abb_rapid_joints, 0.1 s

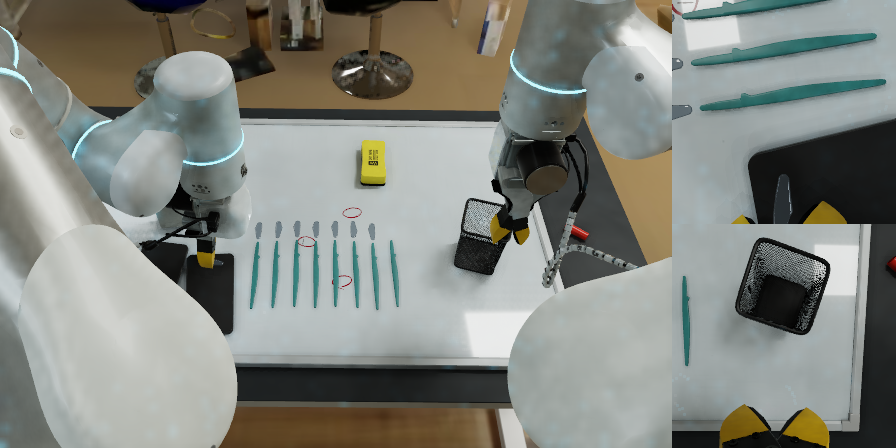R joints -136 81 -18 125 -58 43 114, 573 -241 179, 0 0 -100, -2 -100 0, 16. L joints 134 48 31 111 59 64 -19, 663 228 31, 0 1 -100, -97 23 0, 23. Camera 61 34 836, 64 -3 -77, -3 -100 1
T_ROB_R: MoveAbsJ [-136.2,81.3,-18.1,124.8,-58.3,43.1,114.1], vmax, fine, tool0;
T_ROB_R: g_MoveTo 16.1;
T_ROB_L: MoveAbsJ [134.5,48.4,31.2,110.6,59.3,64.3,-19.4], vmax, fine, tool0;
T_ROB_L: g_MoveTo 23.1;

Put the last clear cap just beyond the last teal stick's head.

T_ROB_R: MoveAbsJ [-136.1,81.2,-18.1,124.9,-58.3,42.8,113.9], vmax, fine, tool0;
T_ROB_L: g_MoveTo 23.2;
